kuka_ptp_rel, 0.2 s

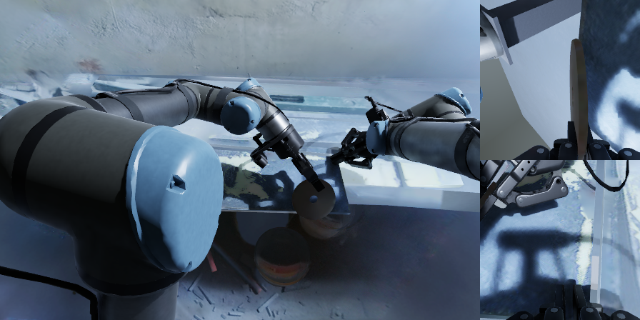R joints -90 -120 -109 -52 138 -104, 534 -238 770, -11 76 -64, 99 14 0, 10. L joints -106 -125 -92 -87 40 -107, 429 -171 806, -56 -62 -55, 70 0 -71, 7. Camera 80 0 1477, 53 5 -85, 5 -100 -3

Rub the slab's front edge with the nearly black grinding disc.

R: GRIP(10.9)
L: PTP_REL {A1 -0.81, A2 -0.47, A3 0.32, A4 1.29, A5 -1.09, A6 -1.34}
L: GRIP(0.0)
